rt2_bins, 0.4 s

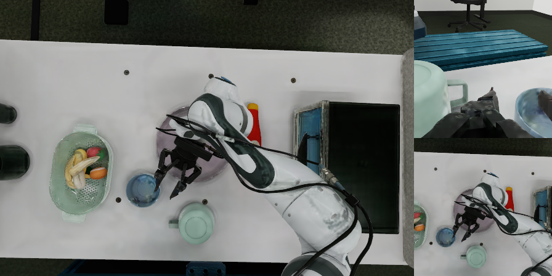R 365 139 100, -82 46 -34, 46 88 9, 43. Camera 504 28 935, 4 -2 -100, 2 -100 3

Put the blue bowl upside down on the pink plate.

0 128 129 128 128 128 126 121
